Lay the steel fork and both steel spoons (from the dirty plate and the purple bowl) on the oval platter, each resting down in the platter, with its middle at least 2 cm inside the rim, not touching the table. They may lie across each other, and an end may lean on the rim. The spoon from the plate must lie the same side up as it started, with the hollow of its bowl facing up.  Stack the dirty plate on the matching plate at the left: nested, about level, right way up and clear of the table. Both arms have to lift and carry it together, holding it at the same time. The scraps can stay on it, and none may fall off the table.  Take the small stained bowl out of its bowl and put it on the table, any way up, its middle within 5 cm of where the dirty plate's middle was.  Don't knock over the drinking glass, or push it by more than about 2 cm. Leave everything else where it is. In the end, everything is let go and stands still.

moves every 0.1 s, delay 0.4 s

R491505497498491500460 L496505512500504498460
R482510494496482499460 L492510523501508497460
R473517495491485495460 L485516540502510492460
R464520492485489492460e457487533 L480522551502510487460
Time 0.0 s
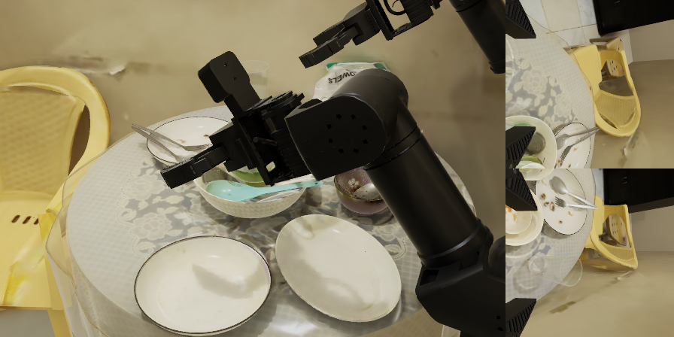C533 R527613536424558530536499593108e640606494 L474615436437557553563497578108e573611367

R456519488482495492460e442488519 L477521557503507486460
R457520493483501491467 L477522557502505485465
R455521488482508491480 L480522559503503485478e457478538
R455522490482513491492 L478521558503501485491e460473537
R456523494480519492500e440484473 L477524555502498485500
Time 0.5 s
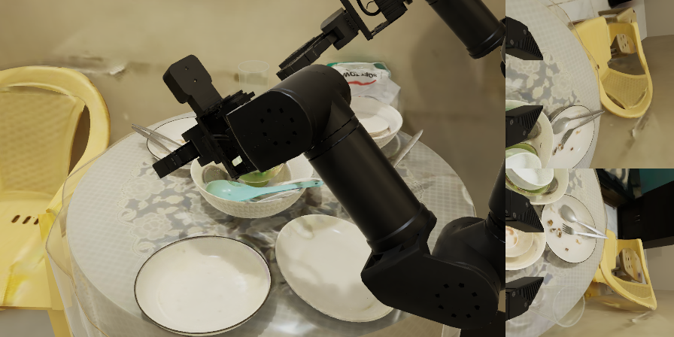C533 R517620530424565503515513598062e634602507 L469621451451562561571487569062e561610372

R474512499488513496500e468489487 L487512534501498491500e483481530
R489501496495503500500e492496500 L497502511e495493510
R498499502e502499506 L498499499e500500500
R500500502e503499507 Le501500500
Re504499507 Le501500500
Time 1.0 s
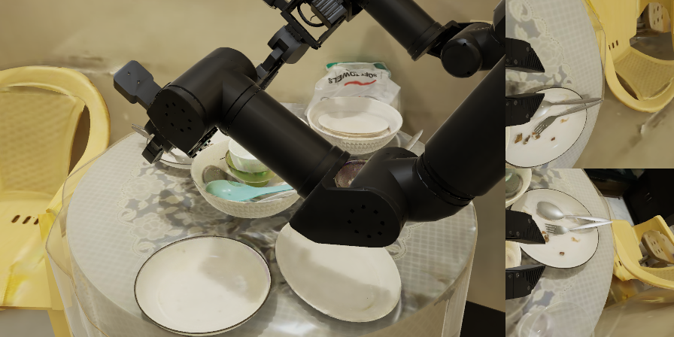C533 R495634529436576494538539584030e603596501 L458634481472570565566465566029e541598393

Re504499507 Le501500500
R486514503492511496500 L492509523502498494500
R486514503492511496500e485493494 L492509523502498494500e486484515
R491504494495503499500e496497502 L497504511e493492507
R499499502e504499508 L498500500e498499501
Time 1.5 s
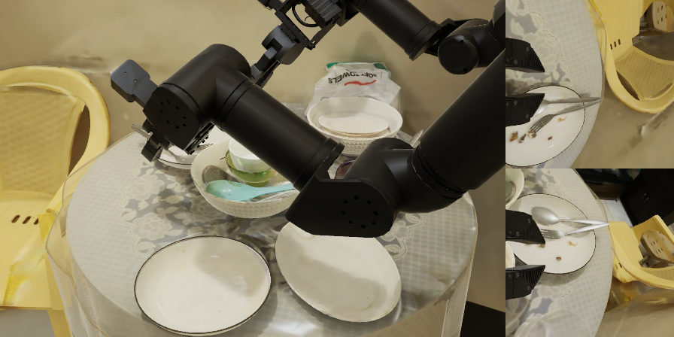C533 R493633528435576493539542582029e602595502 L457634482472571565565464567029e540596395

R495507508499511499500 L494504511500496499500
R495507507499511499500e502504493 L494504511500496499500e495494503
R498505496498503500500e505503502 L499503504e497497502
R501502501e507501508 Le499499500
R496509507499511499500 L495504512500496498500
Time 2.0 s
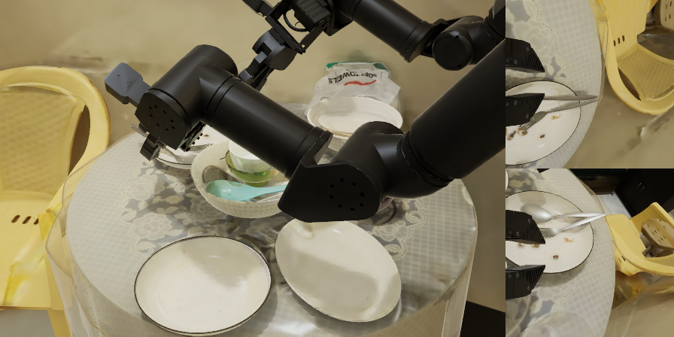C533 R489637530437578496551545573029e599594502 L455637489474571566561459568029e536592399

R496509506499511499500 L494504511500496498500
R498505496498503500500 L498503503
hold
hold
hold
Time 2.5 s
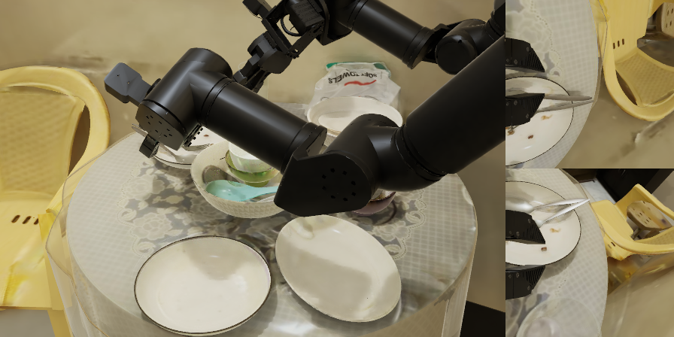C533 R487639532437578503561546565029e599595500 L453639493473571564557458571029e534590401

hold
R500512501 L501513503
R500524501 L502526506
R503528500 L506530506
R502523498e510501512 L507526504
R500515498e509499515 L505517503e496500492
R503513499 L505512502e494500490
R502508499501499498471 L500508497499501501471
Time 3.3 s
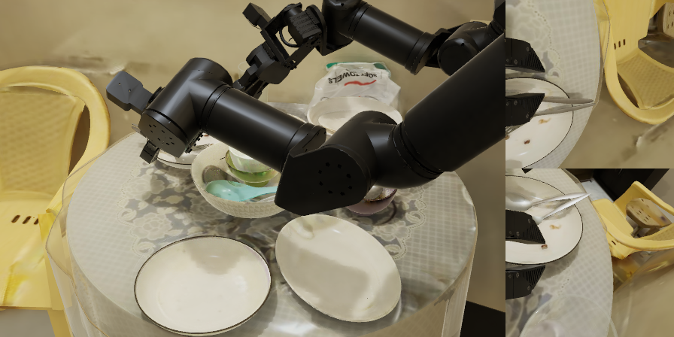C533 R486644532436577503561548563029e600596499 L453643495472571564556458571029e534589401

R501504499500500499471 L501503500500501501471
R500501500500500500480e505498509 L500501500500500500480
Re505499509 L501502499499500500493
R495499499 L495500499499500500493
R489498499 L488499498499500500493
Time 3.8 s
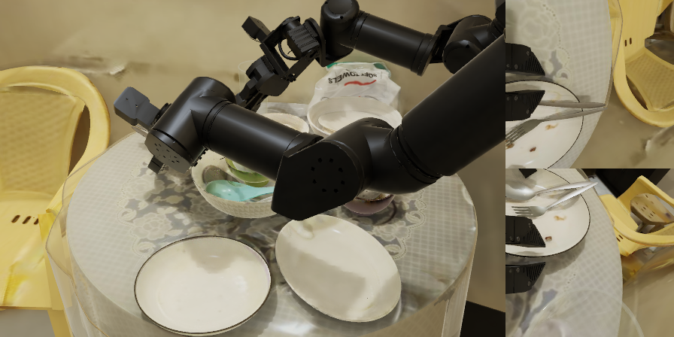C533 R486651531437578503562547563013e603596503 L455650497473571565556457571014e532589399

R481492498 L481494497e481481498
R477487496e483485509 L477488496e478477498
R479479497e486485511 L479480496
R485474500 L486475499
R491476500 L492477499
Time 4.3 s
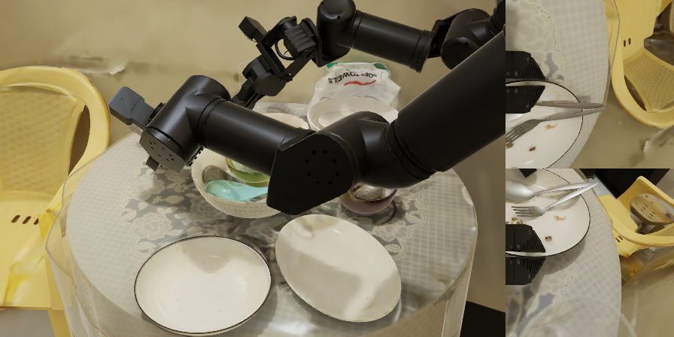C533 R485651531437578503562548562006e603594505 L453650497473571565556457571007e531588400

R495480500 L495481500
R497488501e500496507 L497489500
R498494501e501497507 L497494500e496497496
R499497501 L499498500
R499498500
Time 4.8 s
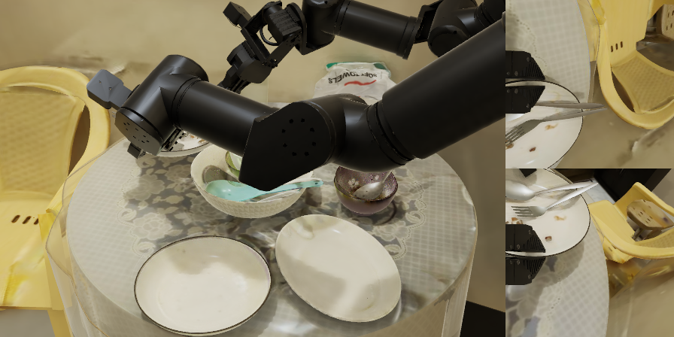C533 R477642530438578503562547563006e596589508 L445642495473572564556458571007e524580399

R499498501 L499498500
R499498501 L499498500
R499498501 L499498500
L499499500
hold
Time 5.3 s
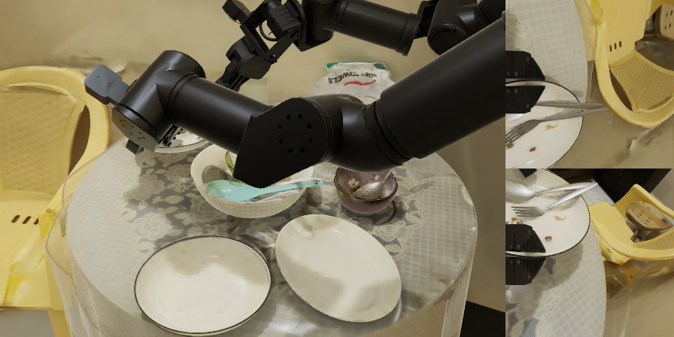C533 R477640530437578502562548563006e596588510 L445640495473572564556458571007e523579398

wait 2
R498493497 L498493497
R497486494 L497487494
R497482484500499500496 L498482483501498500493
R498481477500498500496 L500482475
R500484466500497501495e505504499 L503484463500497500493
R502486460499496501495e508506499 L506486456500496500493
R506491454500495500496 L510491451500496500493e513523457
R507493452500496500496 L511493448500496501493e514520455
R508497449500496500496 L511496446500496501493
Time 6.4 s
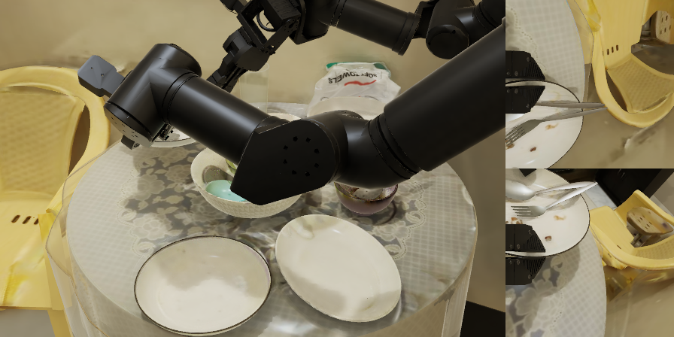C533 R476634525438578503561546564006e595588508 L445633489472572564555458572007e523582392

R509498450500496500496e508508494 L512498447500496500493
R510500449499496500496e509506498 L513499446500496500493
R511501450500495500496 L514500447500496500493
R511503450500495499496 L514502447500496500493
R510503449500496500496 L513502446500495500493e524503454
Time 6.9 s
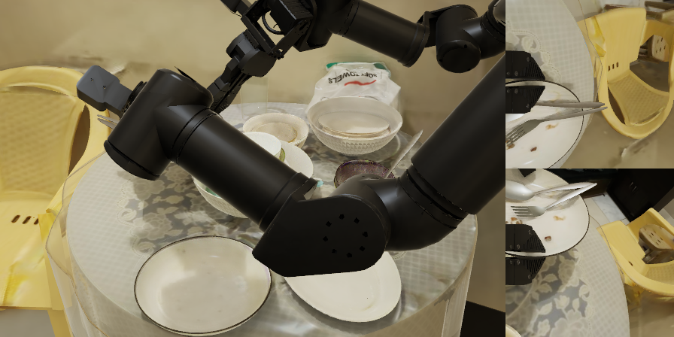C533 R478628500437578498556547568006e598593502 L450628463467571562550458575007e530593371

R511504449500496500496e504504494 L514503446499495501493e525499450
R512506449499496499496e503502498 L515505446499496501493
R512506451500495499496 L516506447500496500493
R511505450500495500496 L515505447500496500493
R511507450500496500496 L515506446499496500493
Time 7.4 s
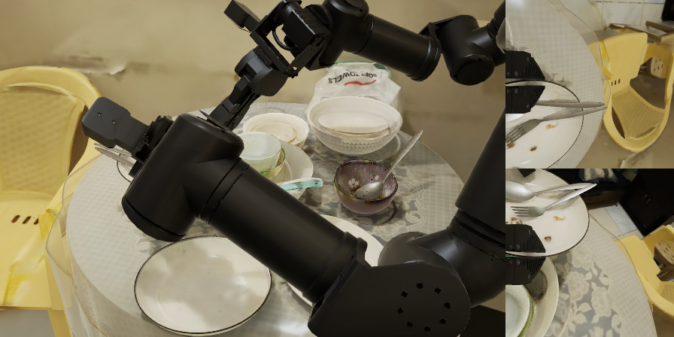C533 R482628476437578494551547572005e601597497 L456628437463571560545457579007e542598352

R512509449500496500496e498501491 L515508446499495500493e534489464
R512510451500496500496e496499495 L515510448500495500493e535488468
R512510454500495500496 L515511451500496500493
R509510460500496500496 L513510457499496500493
R508511465500497499496 L510510462499496500493
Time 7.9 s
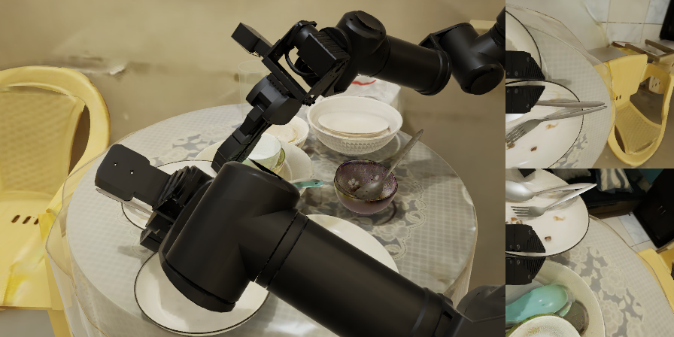C533 R487630452438578490547547575005e601599491 L464630411459571557540458581007e557596333

R507511473e494497499 L507510472
R506511480e493495506 L505510479
R503506490 L502505489
R502502496 L500502495
L499500498
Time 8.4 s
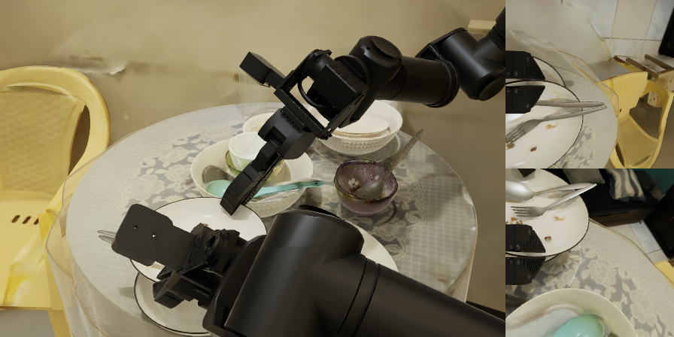C533 R491635432439578487543547577005e600599486 L470635390456571555535457583007e571592322

L499500498
L499500498
L499500498
L499500498
L499500498
L499500498
L499500498
L499499498
L499499499
hold
R500509499 L498508499
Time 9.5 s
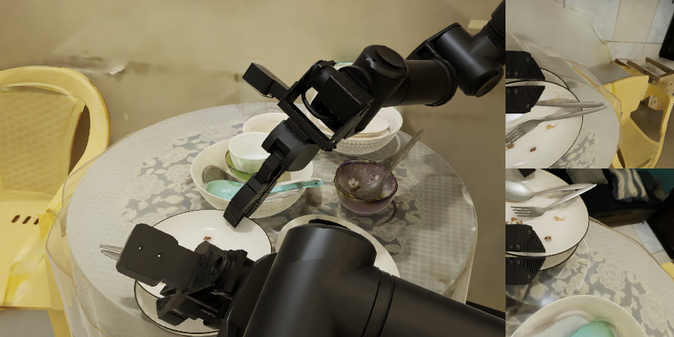C533 R492637429439578486543547577005e599598488 L471637387456571555535457584007e574590321

R500517499 L498516499
R501519499 L500518499
R501515499e496496508 L500514499
R500509500e494494511 L499508499
R499505501 L499504500
R499503501500499500516 L498502500500500500514
R500503501500500500516 L499502500500500500513
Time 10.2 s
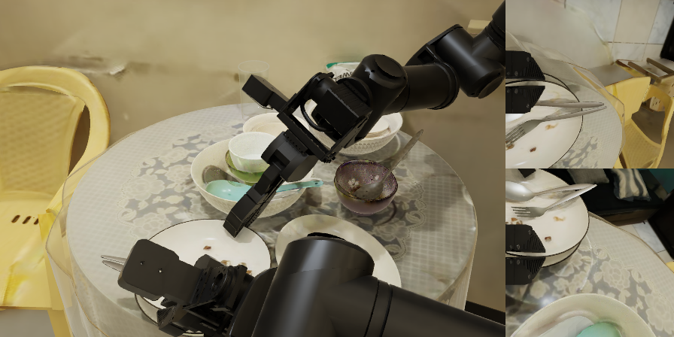C533 R492642428439578486542547577005e599598488 L471643386456571554535458584007e575591321

R499501501500500501513 L500500501500500500511
R499499500500500501505e496496505 L502500504
Re495496505 L503500503
R498500502 L503500504
R498500501 L503501503
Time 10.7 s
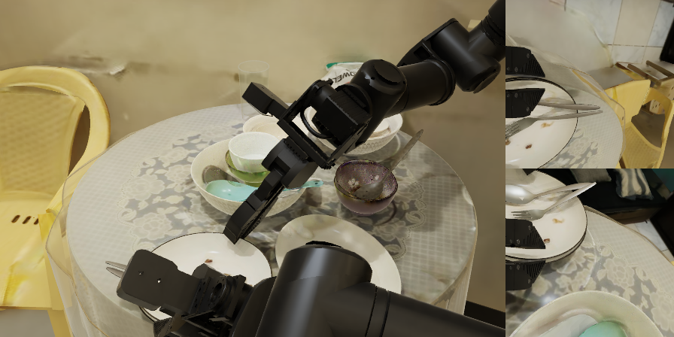C533 R492645428439578485542547578017e598597490 L470645385455571554534458584016e575591321

R499500502 L503501503
R499500502 L503501503
L503501503
L503501503
L503501503
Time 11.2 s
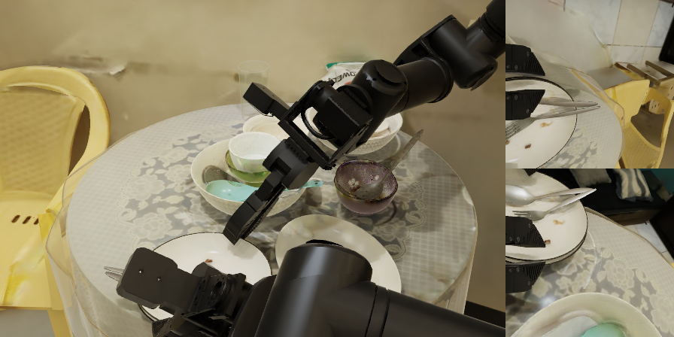C533 R492645428439578485541547578020e597596491 L470644385455571553534458584019e575591321

L502501503
L502501502
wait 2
R500491501 L500496500
R501482502 L499492499
R502473509501497500500 L497489497
R504471516503494499500 L496486497
R504472537506490498511e491478543 L496486500498499500500
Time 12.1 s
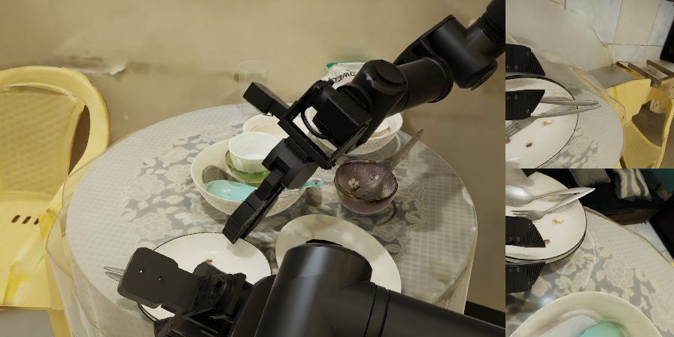C533 R492644429439578486542547578020e597595493 L471644386456571554534458584019e575591321

R506473551508486497511e494470554 L495486502496498500500
R505479566510485498508 L496489509493497499500
R505482565509484498500 L497492514491495497500
R506488567509485497500 L498494519490494497500
R505490568509485497500 L497496519490494497500
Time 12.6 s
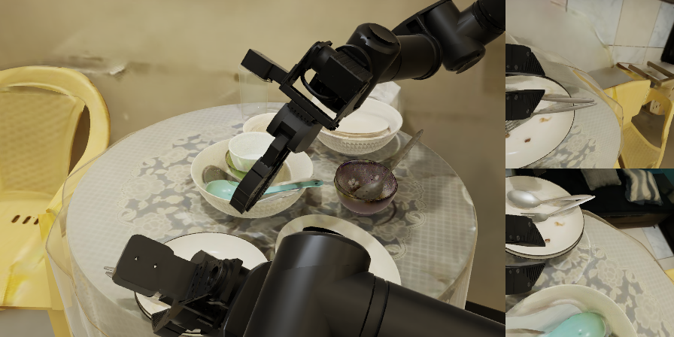C533 R495634434443581482536543583022e595591501 L470640385456573553533458585019e573591321

R505495568509485497500 L498498521491495497500e479502509
R505496568509485497500e504472523 L498500519490495497500e479500507
R507500567509485497500e503475518 L500502517489495496500
R507501567509486497500 L500501519490495496500
R508504567510485496500 L499501519490494497512
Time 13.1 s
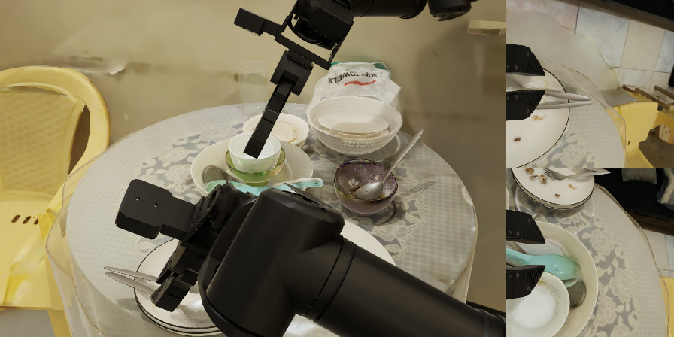C533 R501628469456587479508527596030e596573527 L469637392456583533521473594019e565596330

R508507566510485496500 L499501519490494497512
R509512563509485496500 L500501520492495497509e474494509
R511515562509485496500 L500501520492496497500e470484499
R510516549507490496500 L500501514494499498500
R508515536505495498500 L500501513
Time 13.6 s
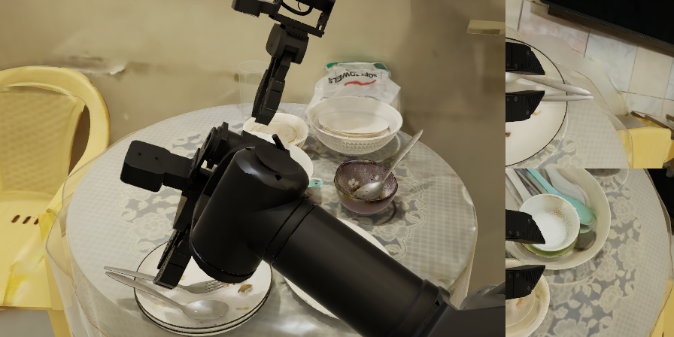C533 R506630501468593482481512597030e598559536 L469638399458590511508492599024e554597336

R504509517502498499500 L499500505e493493497
R503504508 Le495494494
hold
hold
hold
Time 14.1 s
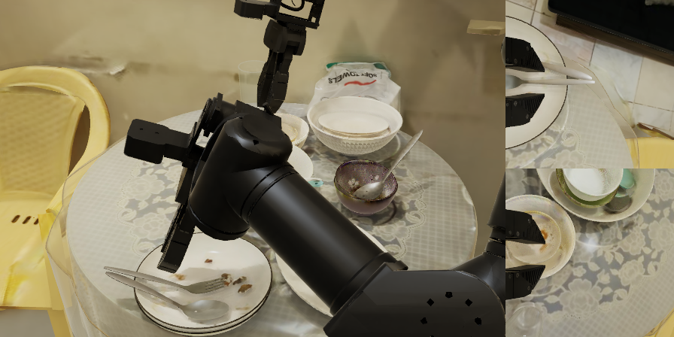C533 R510637525475596486464504593030e600551540 L469638407461592501504500600030e545594339

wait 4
R500513500500499500486 L499513499500499500489
R501527501500499500486 L498526498500499501489
R505531501500500499489 L502530498500499499491e504499494
R504526500 L504525499e501497494
R501516499 L501517496
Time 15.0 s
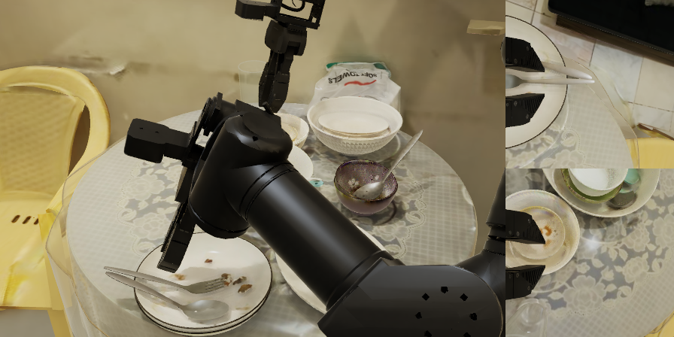C533 R510638526475596486463504593028e601551540 L469639407461592501503500600029e544593338

R502511499 L502512497
R502507501501500500484 L501507498499500500480
R502505501501500500484 L501505499499500500480
R502503500500500499491 L502503499500500500487e497495495
R502503500500500499494 L502503499500500500492e497495495
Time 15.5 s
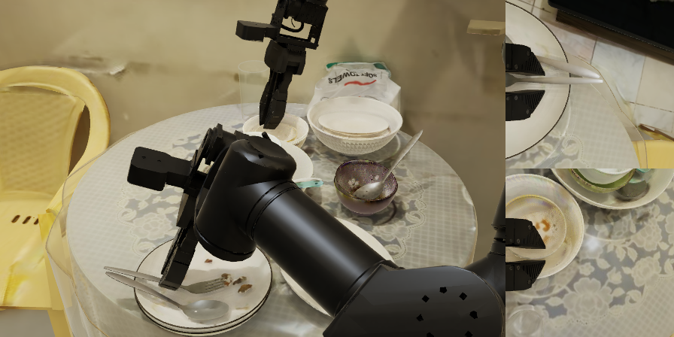C533 R510648526475596486463504593016e600555539 L468649407461592502503499600020e545592336

R502496501500500500494 L502499498499500499492
R502490500500500500494 L502495499499500499492
R502476501 L500485499
R501464502 L499478499
R498460503 L497478499e490486491
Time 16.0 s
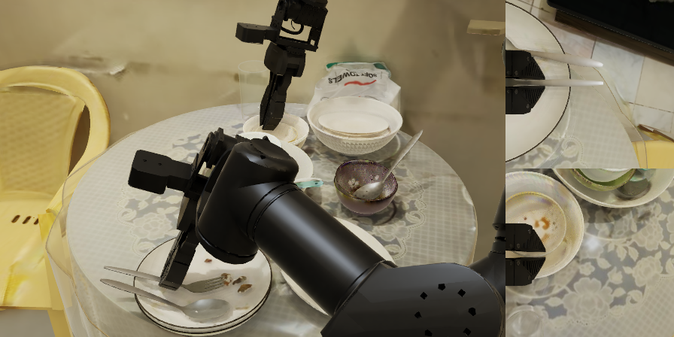C533 R510649526475596486463504593007e600555539 L468649407460592502503499600008e545591335

R497463502 L498482499e489484490
R498479501 L499491499
R498491501 L500498500
hold
hold
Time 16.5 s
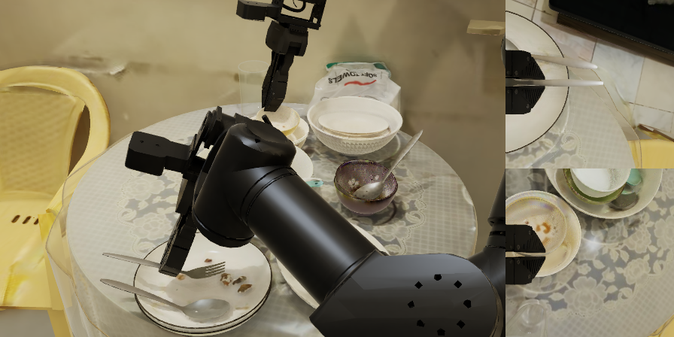C533 R511636526476596486463504593005e601550541 L469642407461592501502500600008e542588333

hold
R492495499500504500496 L513496501499503500492
R484491498500508500496 L525492504499507499492
R475491494498519501496 L540493507498517497492e498477478
R472493492497528501496 L547495506497524496492e493467474
R473498488495531500496 L551500506496527495492
R472500486495531500496e479515477 L552504508496526495492
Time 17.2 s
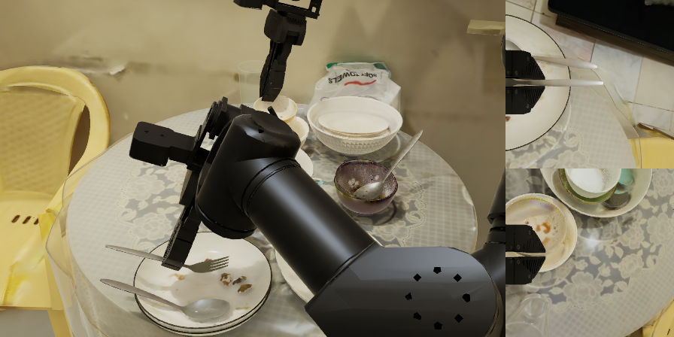C533 R509631527475596488467503594005e599549540 L472639408461592502506501600008e541585331

R473506487495532501496e483515478 L552507508496526495492
R475509490497531500496 L552509508497526495492e493486496
R479517489496531500496 L550510508497526495492e492490500
R480520487496531501496 L548512507496526496492
R486525490497531500496 L548515508497526495492
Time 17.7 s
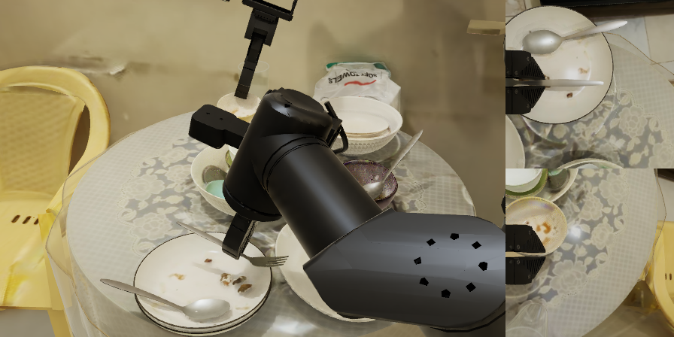C533 R494628524470595499517506598005e588557529 L496638411471595511546504588008e539575323

R490528490497530500496 L549516510497526495492
R495529492497527500496 L543519509497524496492
R499529495497524500496 L537522508498523496492
R500522497498513500496 L523521504499514497492e495506511
R501516497499504500496 L510517502499506498492e495499504
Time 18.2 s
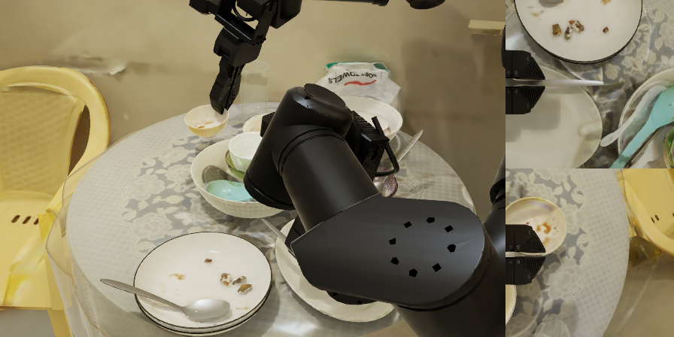C533 R484636521472595513568510573005e583566518 L521644414486598515582503557008e536574325

R500509499 L503510499
R501507499 L501507500
R500504499500500500520e498495503 L501504501500500500515
R500502499500500500520e498494504 L502503500500500499515e495493498
R500500503502499499516 L502502500500500499512e494492498
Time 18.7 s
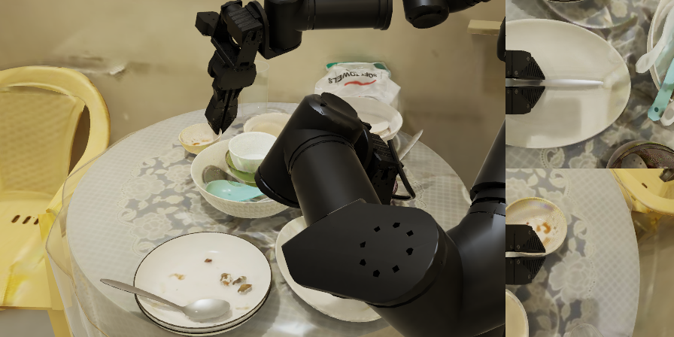C533 R483646520475595517585513552005e581572510 L534653417494599515594500534008e535579330

R500500502501500500507 L499500499500500501505
hold
hold
R502502501
R501502501
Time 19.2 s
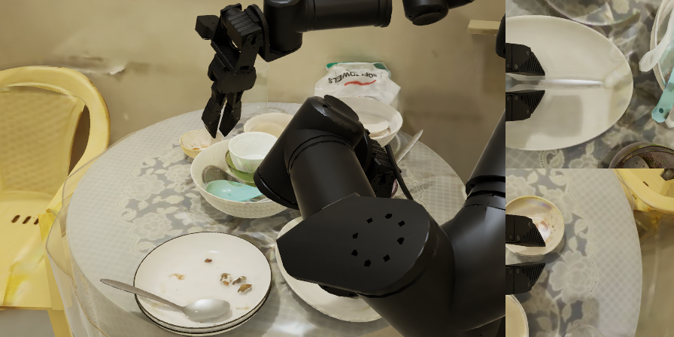C533 R483648520476595517585512552022e581571511 L534655417495599515594500534020e533578331

hold
hold
hold
hold
R500492499 L499490499
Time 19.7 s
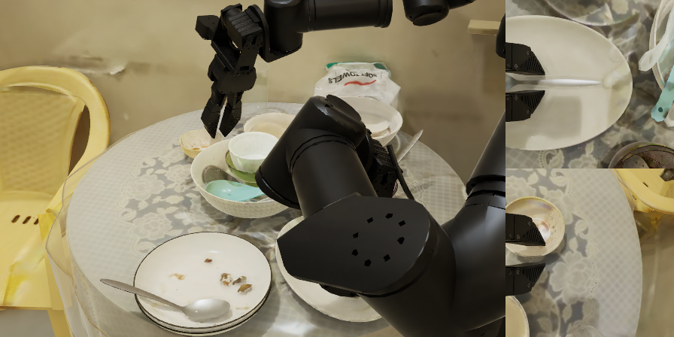C533 R483648520475595517585513552024e581571511 L534655417494599515594500534021e533578330

R500484499 L497481498500499500500
R499474500500500500540 L475475493502489503500
R500467502500500500540 L458473488503480504500
R499464501499499501537 L447475482504476505510
R499465501500500501519 L443479480504475506510
R499475501500500500508 L440482478504474506508
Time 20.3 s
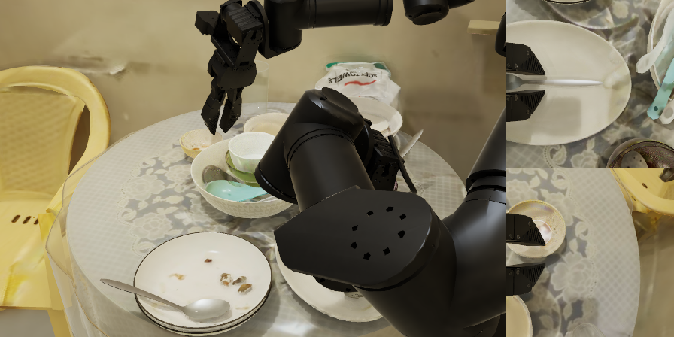C533 R483645519476595517585512552024e581571512 L534652416495599515594500534021e532576330

R498483499e499488509 L441484479504474504500
R500492501e500489509 L440488479503473504500
R500496504 L438491480504473505500
L438495480504474505500
L437498481504474505500
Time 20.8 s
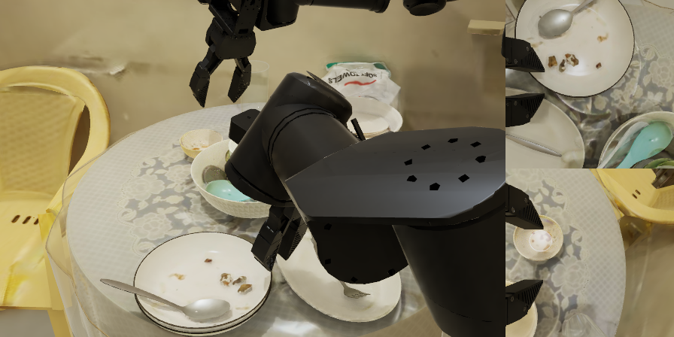C533 R483629519476596517585513552070e581568515 L504639407478596517568503573030e534557317

L450504488503481503500
Re501492507 L461506494502488502500
Re501492506 L479504497501494501500
R501499503 L494501499
R500500501
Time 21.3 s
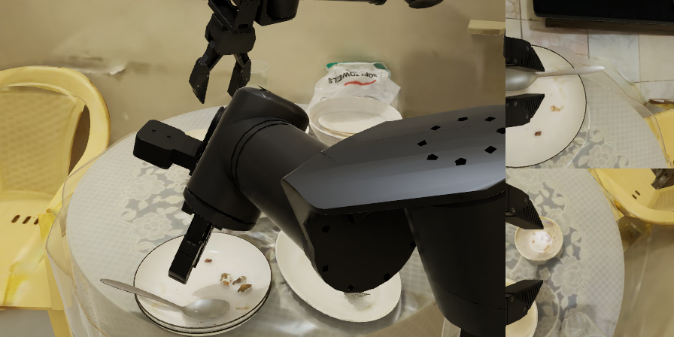C533 R483628520476595517584512552070e581565517 L473636398464593510528501596030e534554316

hold
hold
hold
hold
L501514500500500500489
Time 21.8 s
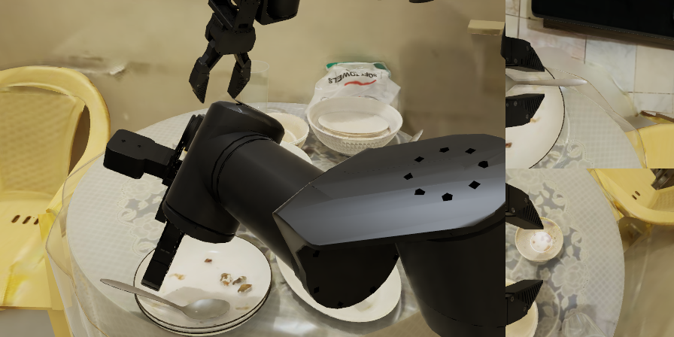C533 R483628520476595517585512552070e581563519 L466637397462592508520500598030e533559318

L503527499500500500489
L505530498500500499491
L503525498
L501516499
L502511499
L501506500500499500479
L501504500500499500479
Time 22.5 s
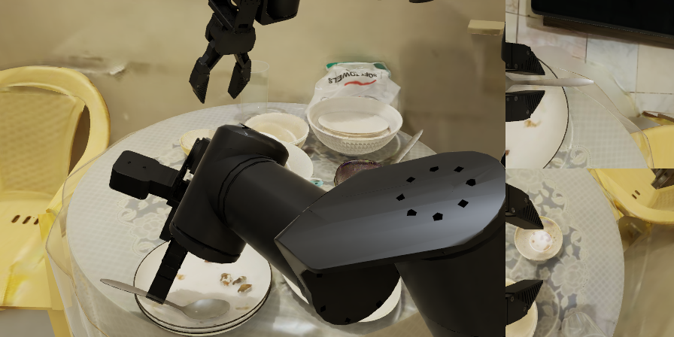C533 R483628520476595517585512552070e581563519 L466645397461592508520500598021e534562319

L501503499499500500487
L501502499499500500492
L501496499500500500492
L501490499500501500492
L500478499
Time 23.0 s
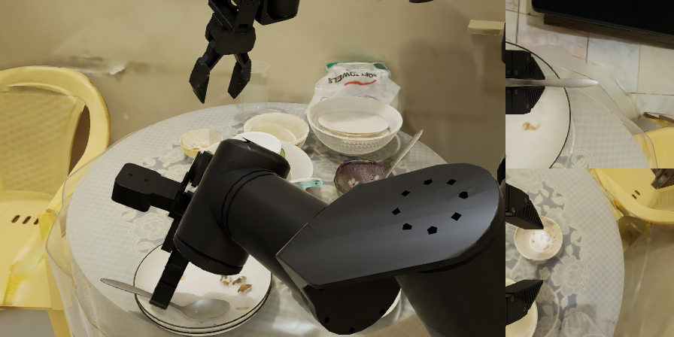C533 R483628520476595517585512552070e581563519 L466649397461592508519500598009e535564320

L499469499
L497477500
L498491500
hold
hold
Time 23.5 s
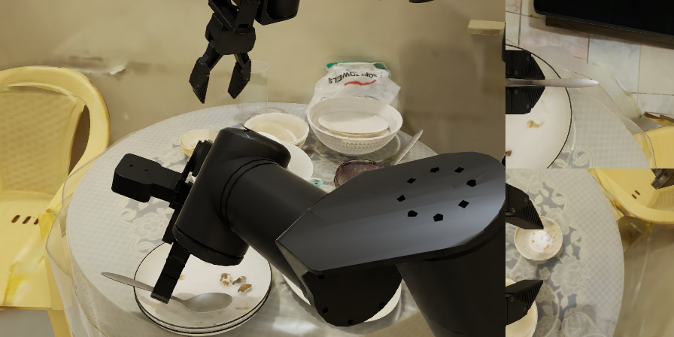C533 R483628520476595517585512552070e581563519 L467643397462592508520500598009e534562319

hold
L514498504499504499492
L528496509498508498492
L542496515497518497492
L550498518496525496492
L553500519496527495492
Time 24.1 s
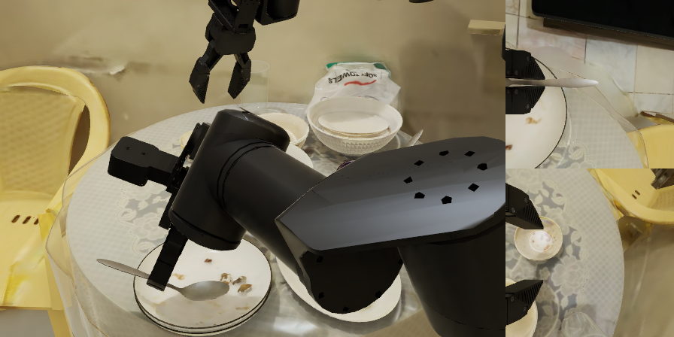C533 R483628520476595517585512552070e581563519 L467639397461592508521500598009e534559318

L552501520496527495492
L552503521496528496492
L552505521497528496492
L551510521497527495492
L549514521497527495492
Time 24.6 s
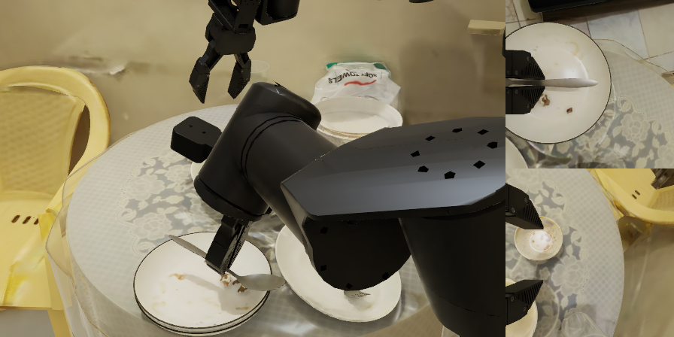C533 R483628520476595517585512552070e581563519 L491638404472595514555504583009e533556317

L542522518497526496492
L535528515497524496492
L521526509498515497492
L508521504499507498492
L502514500e495495502
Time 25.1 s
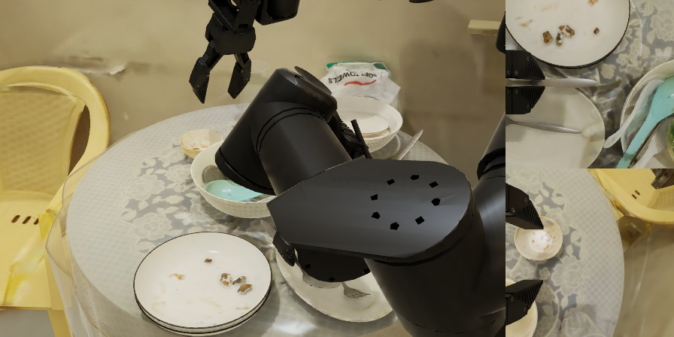C533 R483628520476595517585512552070e581563519 L517644414488598517589502546009e531567325

L503508500e493489499
L499503499499500500515
L500502500500500500515
L499501500500500500512
L501500500500501500505e497496499
